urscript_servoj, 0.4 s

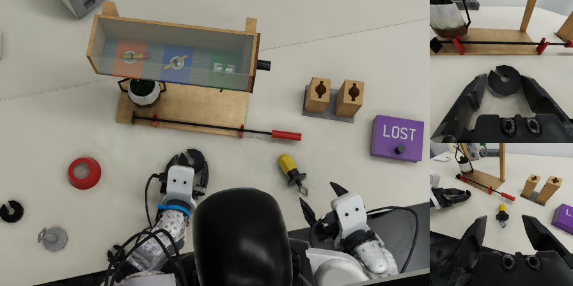R joints 69 -38 -19 -57 40 0 12, 135 -172 107, 84 28 -47, 31 -95 -1, 59. L joints -4 35 -38 -27 -31 19 30, 257 50 12, 85 -32 -43, -35 -94 1, 56. Camera -5 42 1085, 27 -4 -96, -16 -99 0
servoj([1.1960, -0.6702, -0.3274, -0.9978, 0.6969, 0.0002, 0.2008]) # right
rq_move(67) # right
servoj([-0.0752, 0.6043, -0.6676, -0.4783, -0.5331, 0.3257, 0.5321]) # left
rq_move(77) # left

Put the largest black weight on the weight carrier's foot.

rq_move(64) # right
servoj([-0.0005, 0.6870, -0.5455, -0.8113, -0.6902, 0.5330, 0.7291]) # left
rq_move(208) # left
